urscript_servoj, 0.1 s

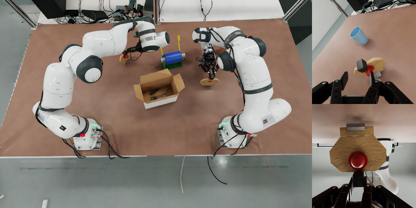R joints 25 60 -18 -77 22 44 0, 345 -386 138, -100 -1 0, 1 -100 0, 25. L joints -37 46 -16 -77 52 83 -94, 551 213 156, 22 77 -60, 57 -60 -56, 56. Camera -151 9 1051, 30 1 -95, -1 -100 -1
servoj([0.4287, 1.0516, -0.3141, -1.3443, 0.3812, 0.7637, -0.0021]) # right
rq_move(183) # right
servoj([-0.6468, 0.8058, -0.2792, -1.3490, 0.9128, 1.4488, -1.6363]) # left
rq_move(97) # left

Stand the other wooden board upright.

servoj([0.4246, 1.0706, -0.3073, -1.3243, 0.3747, 0.7571, -0.0043]) # right
rq_move(255) # right
rq_move(95) # left
